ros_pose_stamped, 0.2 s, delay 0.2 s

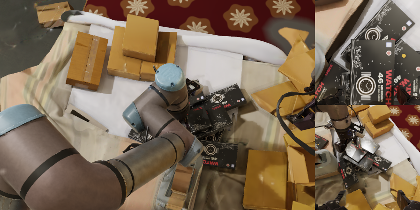R 510 -355 403, 19 33 -93, 87 -50 0, 87. L 543 -78 102, -3 -17 -98, 91 39 -10, 87. Camera 119 -44 1271, 38 4 -92, 11 -99 0
right_pose: {position: {x: 0.5102, y: -0.3548, z: 0.4034}, orientation: {x: -0.849, y: -0.492, z: -0.166, w: 0.097}}
right_gripper: {position: 0.0868}
left_pose: {position: {x: 0.5433, y: -0.0784, z: 0.1019}, orientation: {x: 0.545, y: 0.834, z: -0.081, w: 0.032}}
left_gripper: {position: 0.0869}

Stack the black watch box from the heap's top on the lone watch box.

right_pose: {position: {x: 0.5104, y: -0.3549, z: 0.4034}, orientation: {x: -0.849, y: -0.492, z: -0.166, w: 0.097}}
right_gripper: {position: 0.0876}
left_pose: {position: {x: 0.5432, y: -0.0817, z: 0.0782}, orientation: {x: 0.545, y: 0.834, z: -0.082, w: 0.032}}
left_gripper: {position: 0.0876}
